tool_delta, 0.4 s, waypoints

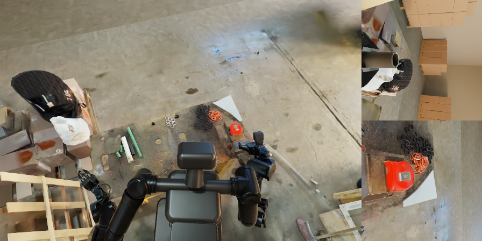R 394 1204 538, -15 60 78, 98 -2 21, 107. L -642 1298 362, -74 9 66, 67 0 75, 20. Camera 1430, -1 87 49, 100 2 0

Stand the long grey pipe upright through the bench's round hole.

L518484507499499498480
